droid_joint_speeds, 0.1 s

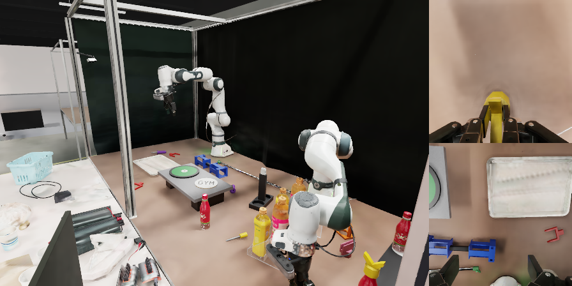R joints 8 -1 1 -93 -1 83 6, 502 -445 448, -15 -4 -99, 4 -100 3, 87. L joints 24 56 0 -65 0 122 39, 692 858 48, 0 0 -100, -23 -97 0, 22. Camera 1284 1222 755, -56 -78 -28, -82 58 0

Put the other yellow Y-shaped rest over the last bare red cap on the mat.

[0.00, 0.00, 0.00, 0.00, 0.00, 0.00, 0.00, 0.00, 0.00, 0.02, 0.00, 0.06, 0.00, -0.04, 0.01, 1.00]
